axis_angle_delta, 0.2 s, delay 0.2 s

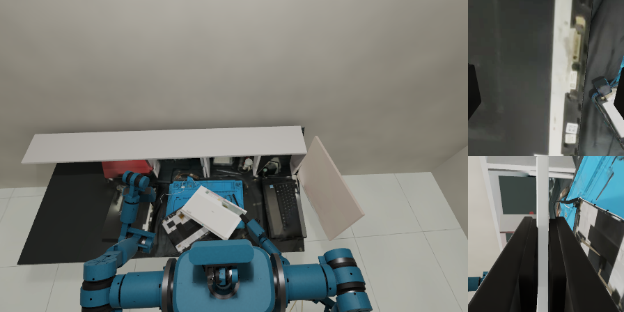R 344 -92 151, 81 56 -18, -11 -16 -98, 5. L 453 429 116, -2 2 -100, 1 -100 -2, 72. Camera -85 -18 1400, 54 -3 -84, -4 -100 1

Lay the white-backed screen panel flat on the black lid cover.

right position: 0.3 7.9 -3.4; rotation: -0.19 0.21 0.96 4.9; gripper: 0.0
left rotation: -0.13 -0.94 0.32 0.1
